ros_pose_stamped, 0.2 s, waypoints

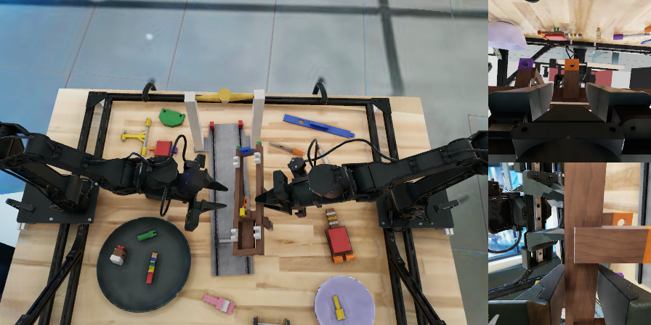R -46 -57 214, -3 90 -43, -6 -43 -90, 22. L -23 39 173, -6 -93 -36, 100 -3 -8, 40. Camera -307 -1 1037, 40 -1 -92, 1 -100 2
right_pose: {position: {x: -0.0457, y: -0.0574, z: 0.2142}, orientation: {x: -0.844, y: 0.020, z: 0.028, w: 0.535}}
right_gripper: {position: 0.0219}
left_pose: {position: {x: -0.0229, y: 0.0388, z: 0.1725}, orientation: {x: 0.577, y: 0.591, z: -0.428, w: 0.366}}
left_gripper: {position: 0.0401}

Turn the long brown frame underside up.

right_pose: {position: {x: -0.0456, y: -0.0574, z: 0.2171}, orientation: {x: -0.843, y: 0.021, z: 0.030, w: 0.537}}
right_gripper: {position: 0.0000}
left_pose: {position: {x: -0.0236, y: 0.0368, z: 0.1766}, orientation: {x: 0.574, y: 0.590, z: -0.431, w: 0.369}}
left_gripper: {position: 0.0393}
